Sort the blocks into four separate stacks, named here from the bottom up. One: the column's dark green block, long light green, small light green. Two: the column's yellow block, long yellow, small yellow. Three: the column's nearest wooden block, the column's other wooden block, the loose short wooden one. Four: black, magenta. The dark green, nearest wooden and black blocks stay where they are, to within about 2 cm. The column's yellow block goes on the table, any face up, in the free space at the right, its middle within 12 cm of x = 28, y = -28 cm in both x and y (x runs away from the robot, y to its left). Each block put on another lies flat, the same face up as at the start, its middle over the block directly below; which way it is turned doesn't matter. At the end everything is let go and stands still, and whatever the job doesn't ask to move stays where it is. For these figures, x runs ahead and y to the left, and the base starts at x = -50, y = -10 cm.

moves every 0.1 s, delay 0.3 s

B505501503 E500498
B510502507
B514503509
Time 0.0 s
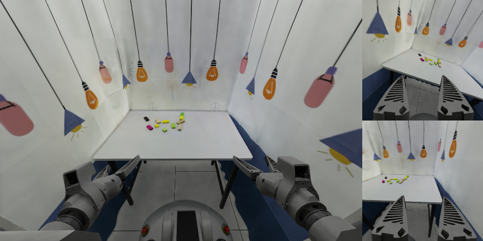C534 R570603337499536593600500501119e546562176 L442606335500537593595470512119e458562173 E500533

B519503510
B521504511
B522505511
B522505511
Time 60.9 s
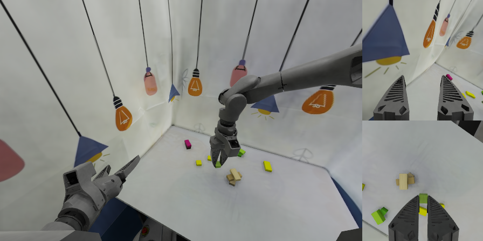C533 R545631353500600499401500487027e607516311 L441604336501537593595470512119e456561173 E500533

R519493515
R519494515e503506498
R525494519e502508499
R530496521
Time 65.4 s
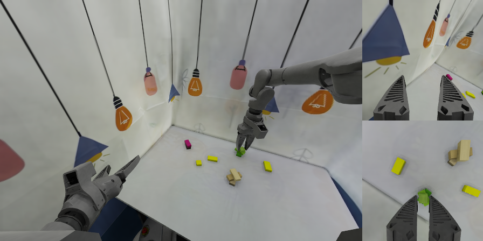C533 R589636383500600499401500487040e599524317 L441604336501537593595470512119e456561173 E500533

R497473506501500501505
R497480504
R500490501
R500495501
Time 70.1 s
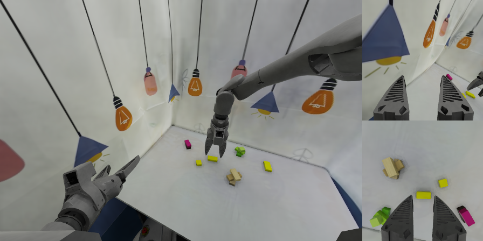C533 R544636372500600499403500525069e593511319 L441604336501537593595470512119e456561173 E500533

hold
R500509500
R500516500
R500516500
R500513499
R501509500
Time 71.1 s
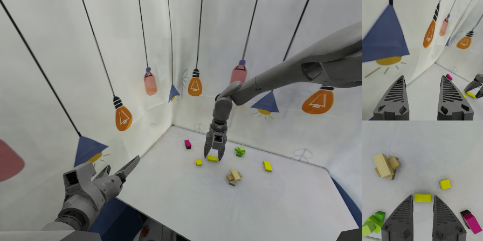C533 R543643372499600500403500524069e592515320 L441604336501537593595470512119e456561173 E500533

R502501500500500499489
R502501500500500500489
R502500500500500500489
R502497499
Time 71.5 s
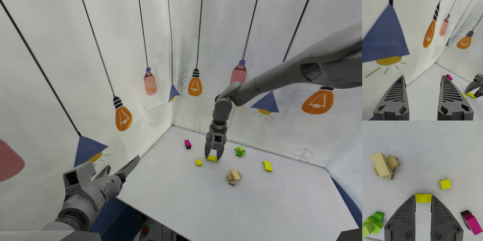C533 R543643373499600500403499524053e592515320 L441604336501537593595470512119e456561173 E500533

R502494499
R502489500
R501485501
R510481498
R519479496
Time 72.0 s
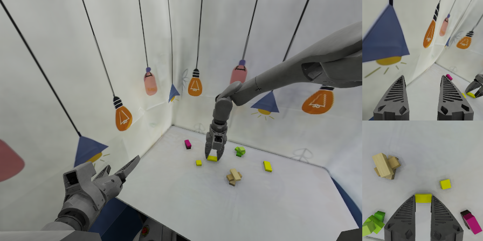C533 R544642373500600500403500524053e593514320 L441604336501537593595470512119e456561173 E500533

R529481495
R534484495e526494483
R532487495e525498483
R530489495
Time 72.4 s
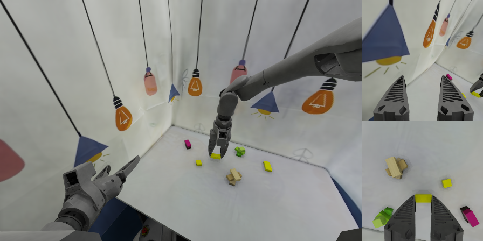C533 R549636371500600500403500524053e597510317 L441604336501537593595470512119e456561173 E500533

R532490494
R533492494
R532493494
R534494494
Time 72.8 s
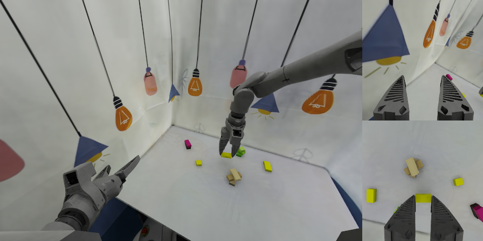C533 R563632369500600500403500524053e606509311 L441604336501537593595470512119e456561173 E500533

R533495494
R533495495e518507482
R534496495e517509482
R532497495
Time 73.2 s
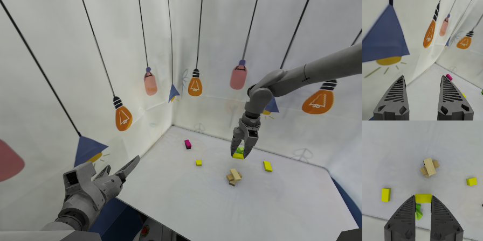C533 R577631366500600500403500524053e613508304 L441604336501537593595470512119e456561173 E500533

R532498494
R535499494
R534499494
R533500493
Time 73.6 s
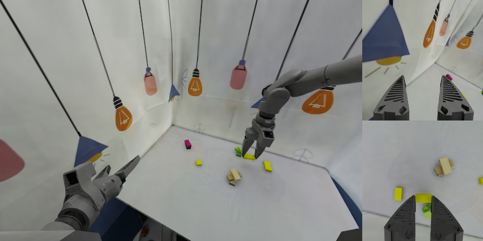C533 R591630364500600500403500524053e619511298 L441604336501537593595470512119e456561173 E500533

R531501494
R526502495
R518501496e505509493
R514503495e504510494
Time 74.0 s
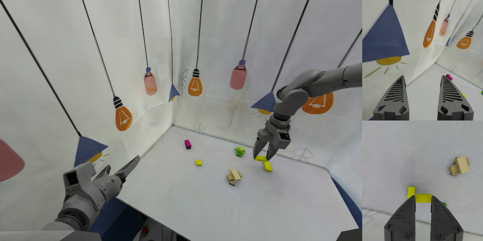C533 R604631361500600500403500524053e622513293 L441604336501537593595470512119e456561173 E500533

R513506495
R510505497
R506503499
R505502499
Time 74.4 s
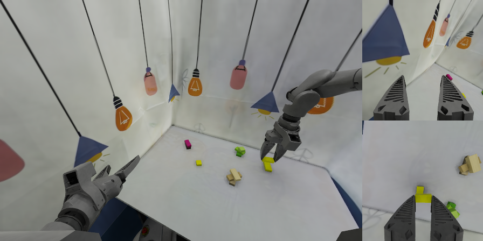C533 R613632360500600500403500524053e624516291 L441604336501537593595470512119e456561173 E500533

R502503500
R499504500
R498504501
R497504502
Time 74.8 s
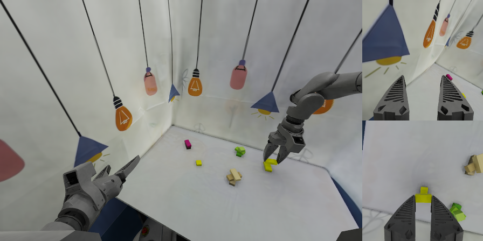C533 R616634359500600500403500524053e624517290 L441604336501537593595470512119e456561173 E500533

R498504503
R498502503
R498500503
R498499503
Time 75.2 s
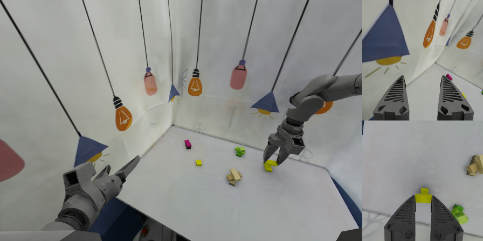C533 R616636358500600499403500524053e624518290 L441604336501537593595470512119e456561173 E500533

R498499504
R499499502
hold
hold
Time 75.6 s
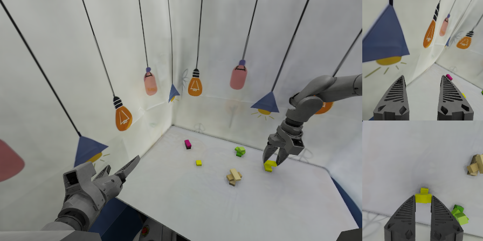C533 R616636359500600500403500524053e624518291 L441604336501537593595470512119e456561173 E500533

hold
R499502501
R499505501
R499508500
R500508499
R500506499
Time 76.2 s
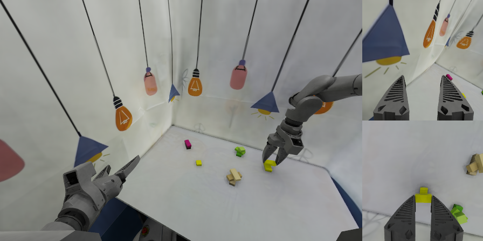C533 R615637359499600500403499524053e624519291 L441604336501537593595470512119e456561173 E500533

R500505500
R500503500500500500524
R500501500500500500524
R500500500500500500516
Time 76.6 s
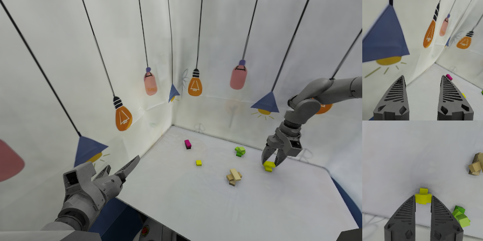C533 R615639359499600500403500524053e624519291 L441604336501537593595470512119e456561173 E500533

hold
hold
hold
hold
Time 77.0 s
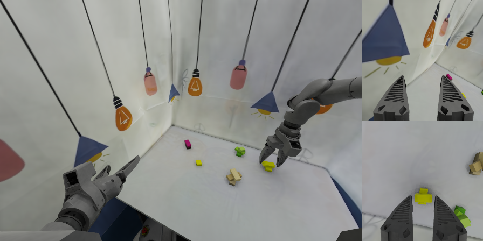C533 R615639359499600500403500524074e624520291 L441604336501537593595470512119e456561173 E500533

R500497500
R500494500
R500489500
R499486498
R485485499500499500470
R472487499499497500470
R466490502500497500487
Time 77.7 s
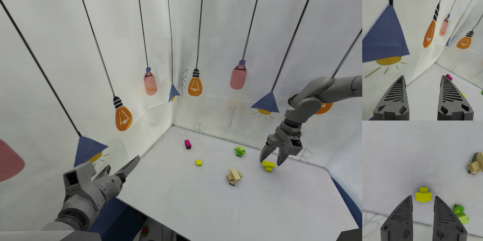C533 R616637360500600501403500524074e624519291 L441604336501537593595470512119e456561173 E500533

R465493502500497500500
R464495501500497500500
R479497501
R478497501499498499500
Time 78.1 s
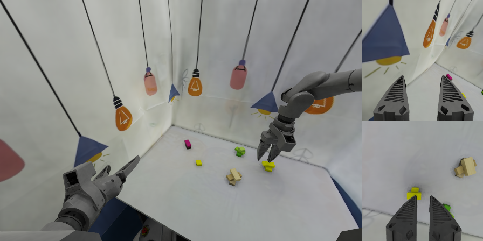C533 R605632360499600500402499521042e623516292 L441604336501537593595470512119e456561173 E500533

R470497502499498500500
R463497502500497500500e493502510
R476499500e497505505
R476503496499498500500
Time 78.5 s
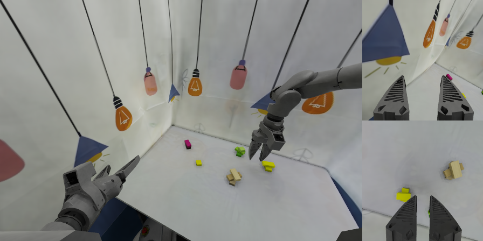C533 R594631361500600500402500518043e622514294 L441604336501537593595470512119e456561173 E500533

R469502498499498500500
R462500500499497500500
R477500500
R476501499499498500500
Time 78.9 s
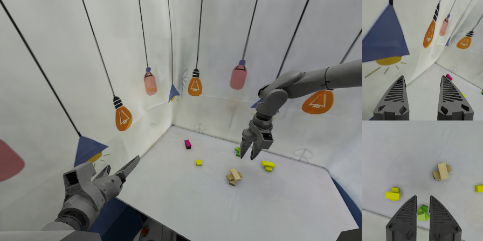C533 R582630362500600501401500515043e619514298 L441604336501537593595470512119e456561173 E500533

R469501500499497500500
R462501500500496500500
R477501499e492505509
R477501498e491507510
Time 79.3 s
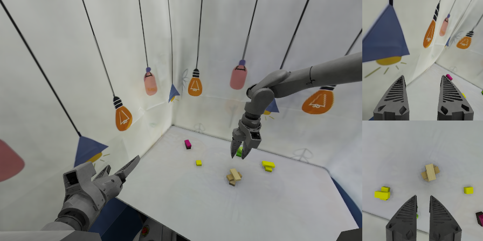C533 R571630363500600500401500512043e615513303 L441604336501537593595470512119e456561173 E500533

R470504497498498500500
R462503498498497500500
R477503499
R478503500500498499500
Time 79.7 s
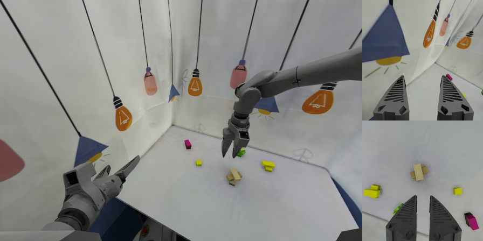C533 R559629364499600501400499508043e611513307 L441604336501537593595470512119e456561173 E500533

R470503501500498500500
R463503500499497500500
R478503499
R477504499499498499500e486509510
